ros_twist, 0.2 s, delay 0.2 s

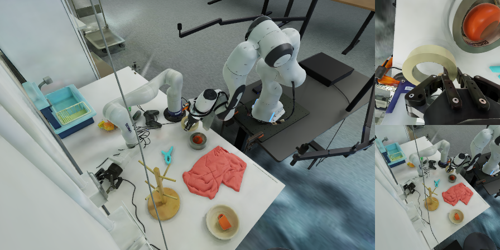R 476 -177 64, 21 -30 -93, 81 58 -1, 23. Camera 912 525 1049, -35 -55 -76, -85 53 0

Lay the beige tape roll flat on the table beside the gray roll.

twist: {linear: {x: 0.002, y: 0.000, z: -0.031}, angular: {x: 0.00, y: 0.00, z: 0.00}}
gripper: {position: 0.000}
